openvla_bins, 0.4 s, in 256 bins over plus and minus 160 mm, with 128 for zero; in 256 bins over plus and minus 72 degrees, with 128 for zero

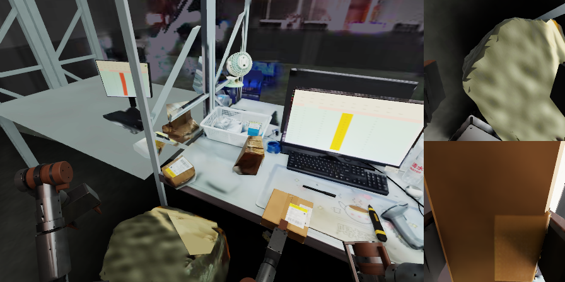R 266 329 761, 52 -47 71, 0 -83 -55, 49. L -438 269 708, 2 62 78, 76 -52 39, 72. Base. Camera 721, -1 -83 -55

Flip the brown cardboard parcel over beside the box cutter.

159 92 114 117 137 114 154 128 128 128 128 128 128 255 128 128 128
